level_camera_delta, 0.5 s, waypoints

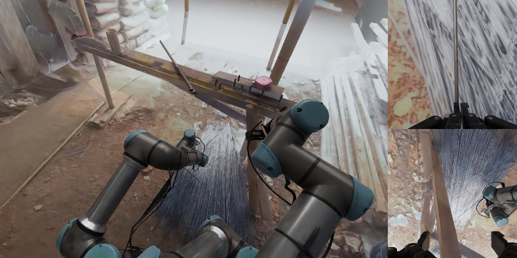R 267 554 461, 1 87 50, -100 1 0, 87. L -5 1221 806, 2 100 4, 71 2 -70, 5. Camera 1284, 1 74 67, 100 -2 0

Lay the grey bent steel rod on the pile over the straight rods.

R500500500500500500501 L637496462499447496495
